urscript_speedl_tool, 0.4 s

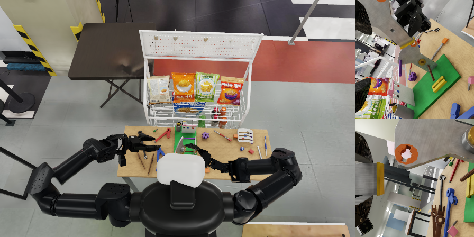R 37 1144 457, -89 9 44, -40 29 -87, 52. L -100 1089 481, 87 42 25, -44 46 77, 77. Camera 1347, 1 86 50, 100 -1 0

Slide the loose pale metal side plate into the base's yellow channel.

speedl(in_tool([-0.001, 0.001, 0.000, 0.00, 0.00, 0.00]), a=5) # right
rq_move(225) # right
speedl(in_tool([-0.011, -0.041, 0.043, 0.31, 0.01, 0.63]), a=5) # left
rq_move(61) # left
